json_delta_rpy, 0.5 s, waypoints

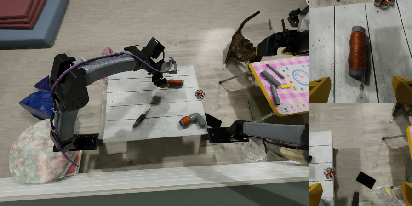R 275 -444 309, 48 -1 -88, -1 -100 1, 93. L 316 -82 88, 0 -66 -75, -100 5 -4, 73. Camera -24 14 615, 34 -4 -94, -5 -100 2

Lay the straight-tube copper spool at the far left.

{"right": {"position": {"x": 0.0, "y": 0.1, "z": 0.1}}, "left": {"position": {"x": 7.2, "y": 2.7, "z": 12.0}, "rotation": {"roll": -1.5, "pitch": 0.5, "yaw": -1.1}}}
